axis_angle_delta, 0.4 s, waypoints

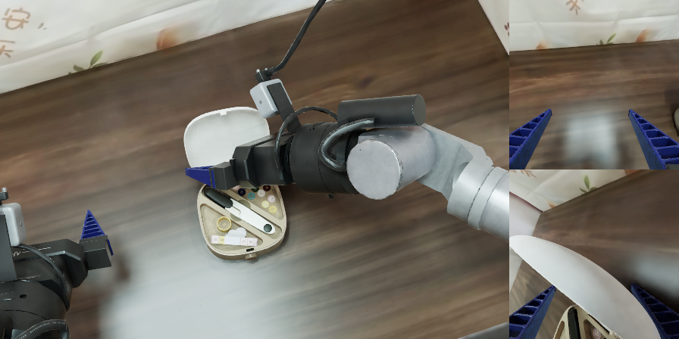R 482 -11 43, 50 67 -55, 29 -73 -62, 102. L 439 218 115, 81 -13 -57, -14 -99 2, 103. Camera 153 38 881, 34 -11 -94, -31 -95 0

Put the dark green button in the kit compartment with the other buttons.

right position: -1.6 -2.1 -0.3; rotation: -0.37 0.82 -0.45 0.5; gripper: 10.3
